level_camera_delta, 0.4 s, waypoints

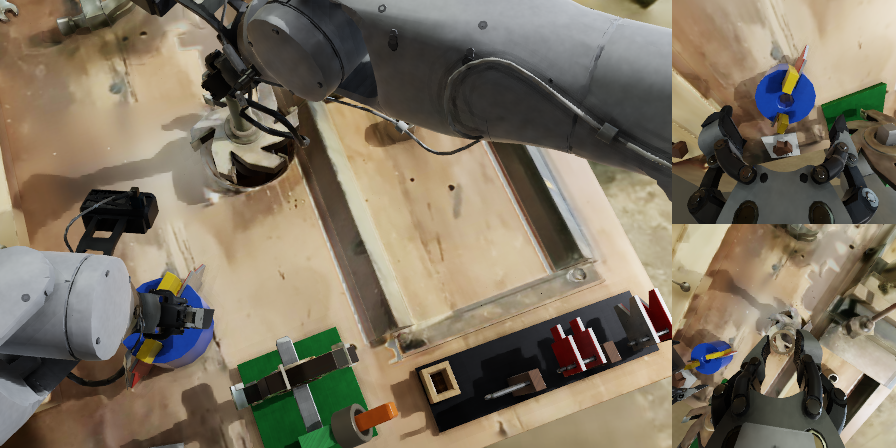R -121 587 373, -48 81 35, 61 2 79, 33. L -205 697 128, 1 99 15, 100 0 -6, 119. Camera 798, 0 95 32, 100 0 0

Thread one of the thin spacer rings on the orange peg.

R536494451492494515495 L500500500500500500501
